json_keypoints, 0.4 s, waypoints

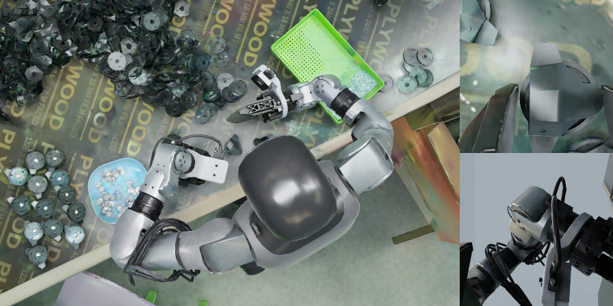R 209 -14 144, 20 93 30, 11 28 -95, 78. L 150 104 38, -28 -27 -92, -71 70 1, 46. Camera 83 85 1195, 6 -4 -100, -51 -86 1
{"right": {"points": [185.2, -125.6, 108.3, 203.8, -27.4, 190.7, 214.3, 0.2, 97.5]}, "left": {"points": [183.6, 137.4, 148.8, 127.0, 127.6, 38.4, 174.0, 81.4, 38.1]}}

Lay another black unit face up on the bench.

{"right": {"points": [185.4, -125.5, 108.2, 203.7, -27.5, 191.0, 214.4, 0.4, 97.4]}, "left": {"points": [196.3, 169.8, 187.5, 151.7, 91.8, 103.7, 198.4, 69.8, 116.1]}}
